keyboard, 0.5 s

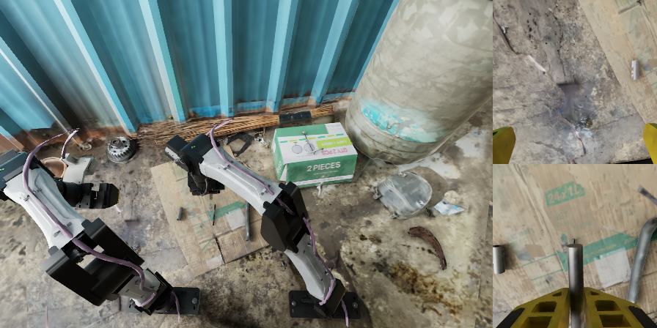R -92 715 388, 6 98 17, 99 -7 10, 10. L -387 643 320, 17 91 37, 98 -17 -3, 94. Camera 855, 2 82 56, 100 -3 0

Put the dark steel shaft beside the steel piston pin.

R> a35 f44 s18 e3 j2 x10
